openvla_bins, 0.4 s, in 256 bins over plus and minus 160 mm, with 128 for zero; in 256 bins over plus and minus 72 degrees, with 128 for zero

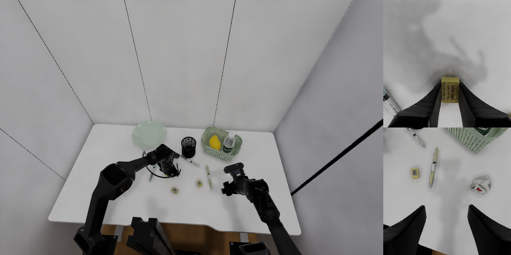R 178 248 813, -14 21 97, 95 -23 19, 59. L -126 252 1017, -2 63 78, 85 42 -32, 21. Camera 965, 2 -63 -78

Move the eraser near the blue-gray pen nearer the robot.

127 128 127 128 128 128 154 127 120 114 128 128 128 42
